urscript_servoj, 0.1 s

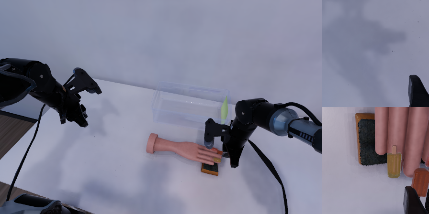R joints 27 112 -76 0 57 -64, 329 -132 70, 0 0 -100, 100 2 0, 13. L joints 5 67 -52 2 59 35, 257 339 199, 33 5 -94, -45 -87 -21, 20. Camera 2 5 603, 65 19 -74, 28 -96 0
servoj([0.4790, 1.9543, -1.3227, -0.0005, 0.9968, -1.1114]) # right
rq_move(223) # right
servoj([0.0903, 1.1758, -0.9137, 0.0331, 1.0246, 0.6095]) # left
rq_move(205) # left

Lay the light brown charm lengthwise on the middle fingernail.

servoj([0.4803, 1.9723, -1.3062, 0.0002, 0.9674, -1.1260]) # right
rq_move(228) # right
